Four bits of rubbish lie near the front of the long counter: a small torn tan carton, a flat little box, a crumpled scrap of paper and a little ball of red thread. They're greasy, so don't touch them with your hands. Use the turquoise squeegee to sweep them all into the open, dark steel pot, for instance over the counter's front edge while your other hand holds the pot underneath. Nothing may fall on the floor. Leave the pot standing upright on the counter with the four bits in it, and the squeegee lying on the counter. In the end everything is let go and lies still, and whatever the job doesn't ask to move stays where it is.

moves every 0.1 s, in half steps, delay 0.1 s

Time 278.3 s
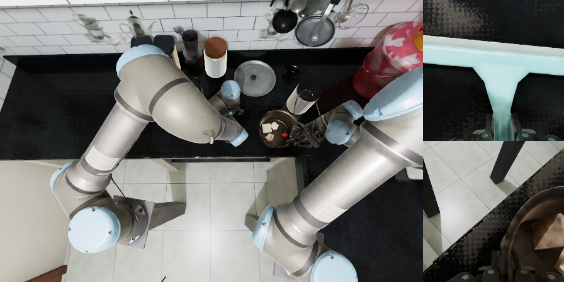C573 R582740314449584481432474568012 L514750363506599512410500544020

R500502498498500500521 L500502500500500500521
R500502498498500500521 L500500500500500500521
R498502498500498500512 L500498500500500500515
hold
hold
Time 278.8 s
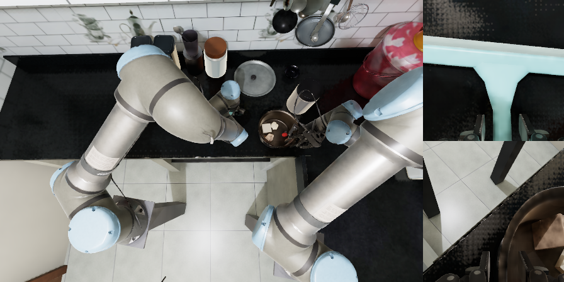C573 R582740314448583481432474568033 L514751362506599512410500544041

hold
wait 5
R526462510 L500454500
R550426520 L500408500
R572392528500502498540 L502370502500500500540
R570390526500502498540 L502370500500500500540
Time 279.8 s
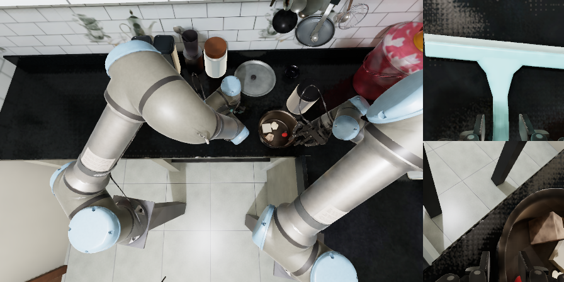C573 R586732316448583480432474568033 L514740362506599512410500544041

R546428518502500500540 L500418500500500500540
R522468508502500500540 L500466500500500500533
R502498502500500500530 L500502500500500500520
R502498500500502500519 L500504500500500500507
R502498502500500500507
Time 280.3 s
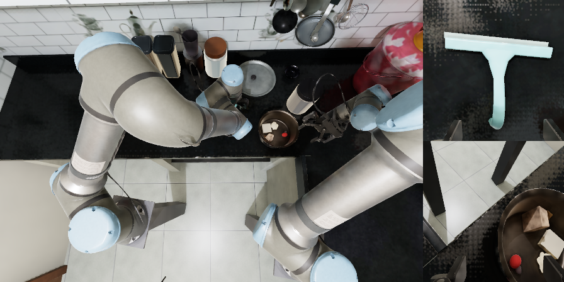C573 R594721318449583480432474568084 L514726363506599512410500544087

hold
hold
hold
hold
hold
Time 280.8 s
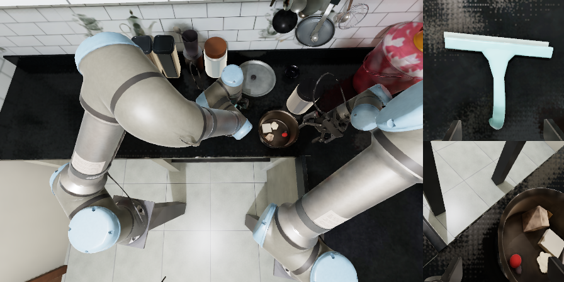C573 R594721318449583480432474568087 L514727363506599512410500544087

hold
hold
hold
hold
hold
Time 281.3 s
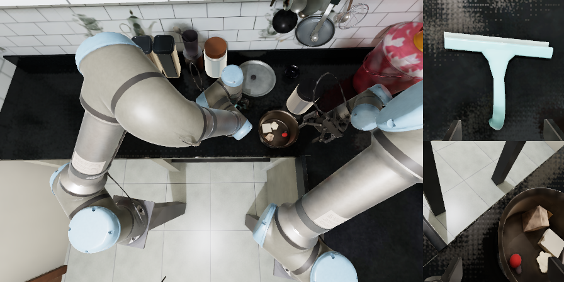C573 R594721319449583480432474568087 L514727363506599512410500544087

hold
hold
hold
hold
hold
